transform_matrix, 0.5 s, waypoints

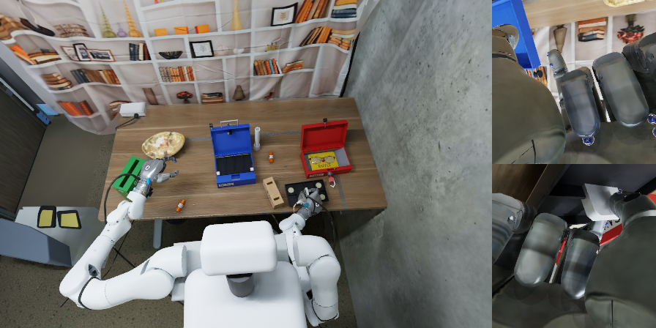R 376 -349 45, 66 3 -75, -4 100 0, 7, tips -49 -152 231, -50 -166 230, -27 -142 136, -6 -143 132, 16 -145 129. L 487 285 195, 37 -56 -75, 93 21 30, 35, tips -50 147 227, -49 192 228, -21 153 127, 0 156 123, 20 157 118. Camera -143 -14 1345, 47 -3 -88, -8 -100 -1
right matrix: -0.751 -0.043 0.659 0.376 -0.029 0.999 0.032 -0.349 -0.659 0.005 -0.752 0.045; gripper: 0.007; thumb: -0.049 -0.152 0.231; index: -0.050 -0.166 0.230; middle: -0.027 -0.142 0.136; ring: -0.006 -0.143 0.132; little: 0.016 -0.145 0.129
left matrix: 0.014 0.931 0.365 0.487 0.805 0.206 -0.556 0.285 -0.593 0.302 -0.747 0.195; gripper: 0.035; thumb: -0.050 0.147 0.227; index: -0.049 0.192 0.228; middle: -0.021 0.153 0.127; ring: 0.000 0.156 0.123; little: 0.020 0.157 0.118

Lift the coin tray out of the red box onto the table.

right matrix: -0.752 -0.038 0.658 0.374 -0.026 0.999 0.028 -0.351 -0.658 0.004 -0.753 0.029; gripper: 0.000; middle: -0.027 -0.142 0.137
left matrix: -0.116 0.935 0.334 0.465 0.718 0.311 -0.622 0.299 -0.686 0.168 -0.708 0.188; gripper: 0.038; index: -0.049 0.191 0.228
